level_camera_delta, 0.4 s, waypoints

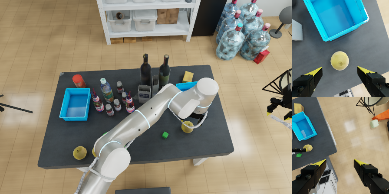R 602 798 361, 0 100 0, 95 0 -30, 69. L 271 1080 443, 0 100 0, 96 0 -29, 84. Camera 1204, 0 87 50, 100 0 0

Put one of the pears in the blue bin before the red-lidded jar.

R500500500500500500501 L501579502500500500501
